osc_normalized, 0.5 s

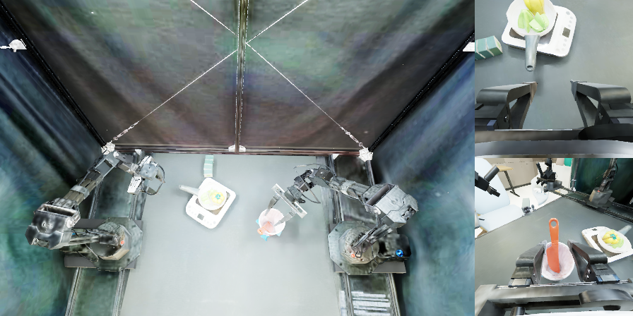R 75 -130 164, -65 68 -34, 72 70 3, 44. L 198 299 140, -19 -60 -77, -96 29 1, 44. Camera -203 10 1237, 44 -1 -90, 2 -100 2

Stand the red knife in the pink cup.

[0.129, -0.134, 0.169, 0.003, -0.002, 0.001, -0.42, 0.000, 0.000, 0.000, 0.000, 0.000, 0.000, -0.48]
